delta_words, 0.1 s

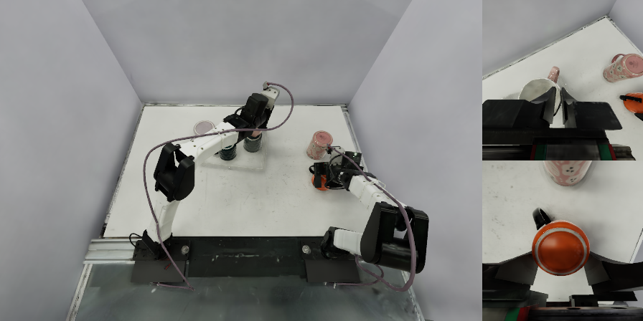R 360 812 382, -4 84 55, 100 0 8, 84. L 94 657 598, 42 46 78, 87 5 -50, 11. Camera 858, 0 86 51, 100 0 0

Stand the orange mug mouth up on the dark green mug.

R open 1 L left 1 down 9 near 3 tipnear 1 tipleft 1 close 11
